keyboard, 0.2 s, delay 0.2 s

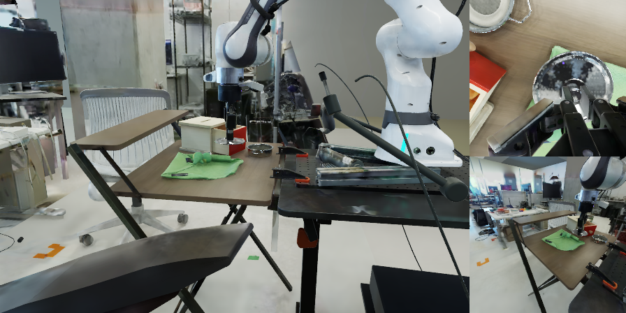R -16 256 1161, 0 100 -1, 9 -1 -100, 17. Camera 355, 0 27 96, 100 0 0

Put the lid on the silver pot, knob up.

> d20 w22 x17
